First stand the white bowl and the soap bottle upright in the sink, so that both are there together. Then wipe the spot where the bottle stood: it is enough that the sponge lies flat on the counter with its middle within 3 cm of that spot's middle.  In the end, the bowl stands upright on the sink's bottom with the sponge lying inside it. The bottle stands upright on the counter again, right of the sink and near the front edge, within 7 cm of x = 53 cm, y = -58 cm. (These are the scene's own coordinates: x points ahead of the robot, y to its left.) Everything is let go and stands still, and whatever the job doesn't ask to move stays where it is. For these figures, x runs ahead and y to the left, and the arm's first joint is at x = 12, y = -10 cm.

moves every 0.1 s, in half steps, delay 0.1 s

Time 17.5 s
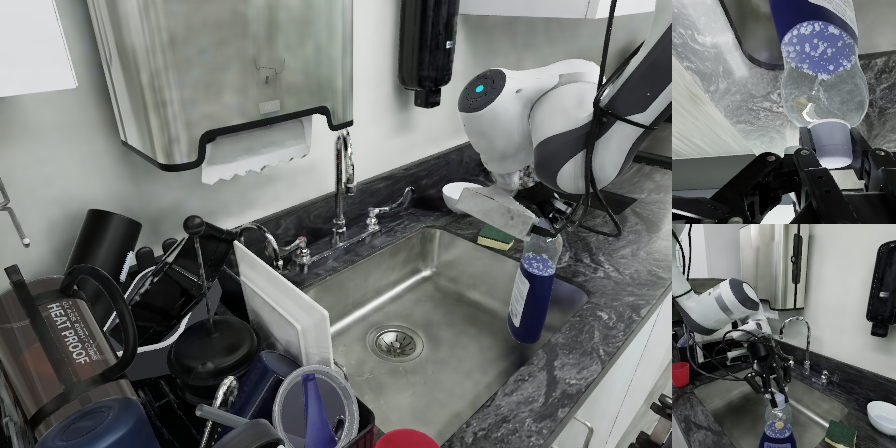C527 R595599429554576535447499585030e607467334

R508526492
R508522490
R510520490
R510522490
R509522488
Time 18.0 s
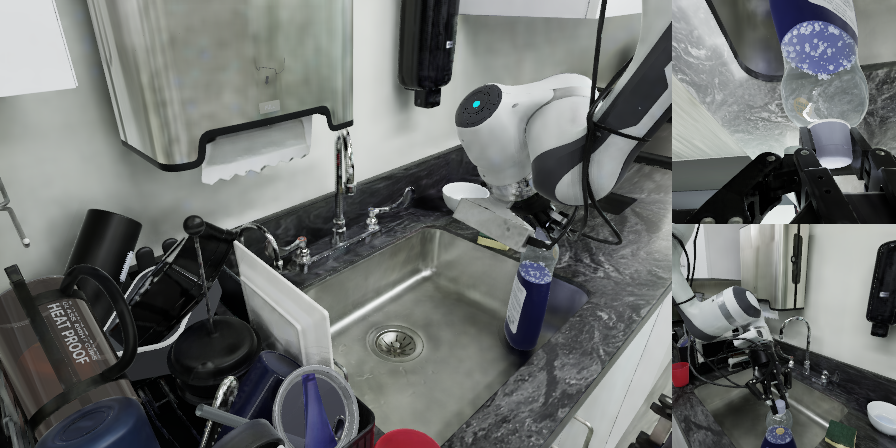C527 R595603430554576535447499585030e605469337

R509522488
R509518488
R509512488
R511510485
R511510483
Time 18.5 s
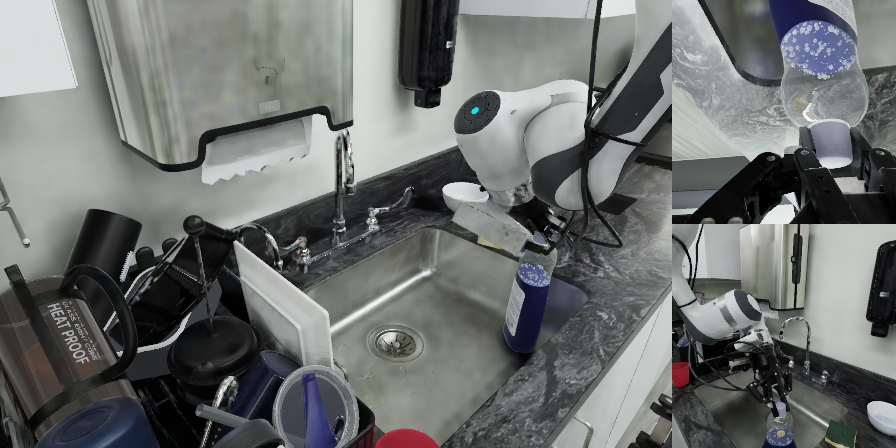C527 R595605430554576536447498585030e604470338

R511510483
R511510483
R509510484
R507510482
R505510482
R503510482
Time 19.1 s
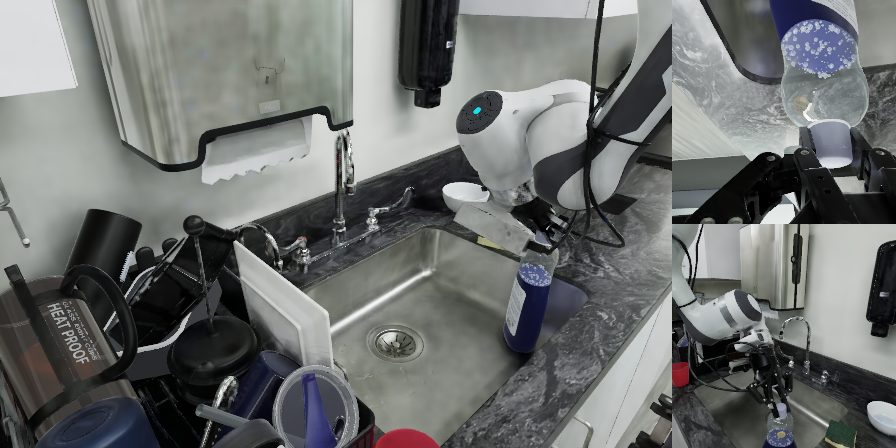C527 R596605431554576536447498585030e605470338

R503510484
R503512486
R503512488
R502512490
R502512490
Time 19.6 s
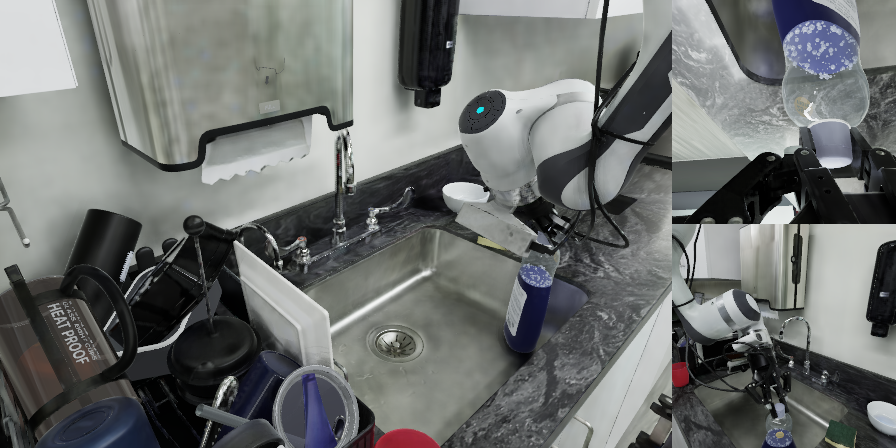C527 R596605430554576536446498584030e605469338

R502512492
R502512492496502498540
R502512492496502498540
R502512492496502498540
R500508496498502498531
R496506500498502500521
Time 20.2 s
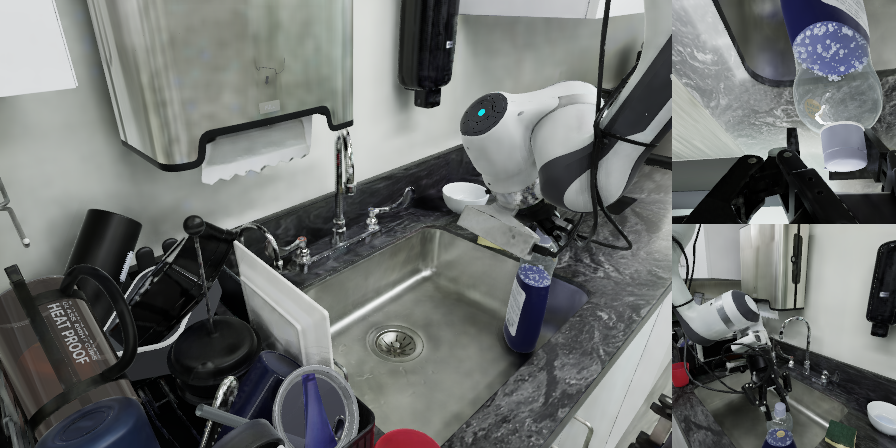C527 R597606428554576535446500584054e605469338

R494502504500502500511
R494498506
R494498508
R494496508
R494496508
